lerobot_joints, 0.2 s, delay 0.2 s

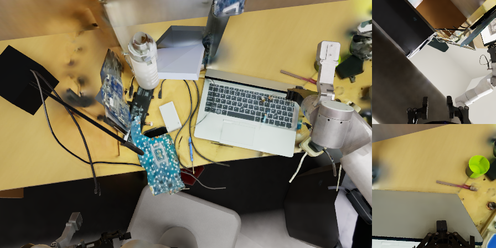R joints 78 47 -83 -97 122 38 -53, 557 -183 193, 58 9 -81, 17 -99 0, 0. L joints 79 39 -2 -105 -113 52 -38, 30 153 52, 50 -84 -19, 70 26 67, 33. Camera 189 24 1000, 23 7 -97, 30 -96 0
{"right_j1.pos": 77.9, "right_j2.pos": 46.5, "right_j3.pos": -82.5, "right_j4.pos": -97.1, "right_j5.pos": 121.9, "right_j6.pos": 38.1, "right_j7.pos": -52.5, "right_grip.pos": 0, "left_j1.pos": 79.5, "left_j2.pos": 39.2, "left_j3.pos": -2.2, "left_j4.pos": -105.0, "left_j5.pos": -112.7, "left_j6.pos": 51.6, "left_j7.pos": -37.7, "left_grip.pos": 47}

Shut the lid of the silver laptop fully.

{"right_j1.pos": 73.6, "right_j2.pos": 50.9, "right_j3.pos": -84.3, "right_j4.pos": -104.2, "right_j5.pos": 119.4, "right_j6.pos": 33.9, "right_j7.pos": -52.6, "right_grip.pos": 0, "left_j1.pos": 79.5, "left_j2.pos": 39.2, "left_j3.pos": -2.2, "left_j4.pos": -105.0, "left_j5.pos": -112.7, "left_j6.pos": 51.6, "left_j7.pos": -37.7, "left_grip.pos": 49}
